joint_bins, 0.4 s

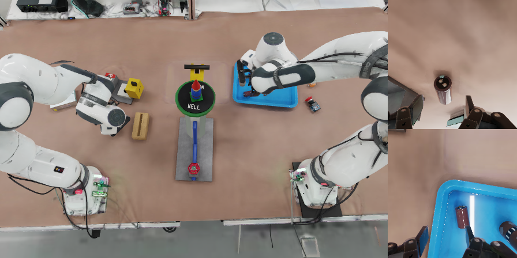R joints 38 2 -5 -143 1 146 -60, 400 -269 114, 1 0 -100, 100 5 1, 54. L joints -19 1 -9 -165 89 139 19, 337 481 48, 45 50 -74, -76 65 -2, 61. Camera -194 11 1120, 37 1 -93, -3 -100 -2

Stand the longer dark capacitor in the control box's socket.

135 112 139 110 127 130 168 165 129 134 130 131 134 128 123 184
